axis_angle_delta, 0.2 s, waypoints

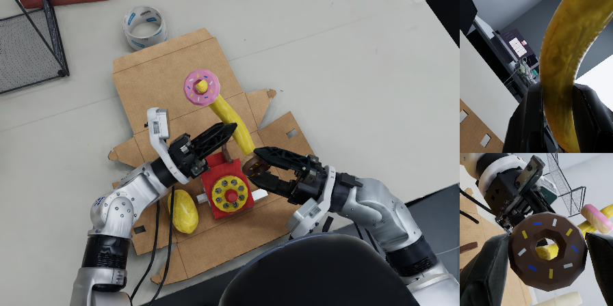R 249 -56 161, 62 77 12, 21 -31 92, 49. L 318 -42 167, 18 -95 26, -56 12 82, 16. Camera 94 45 674, 34 -13 -93, -36 -93 0

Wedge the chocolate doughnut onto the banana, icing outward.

right position: 1.2 -0.3 -0.7; rotation: -0.26 0.58 -0.77 1.7; gripper: 0.7
left position: -0.7 -0.5 0.1; rotation: -0.24 0.23 -0.94 1.8; gripper: 0.0
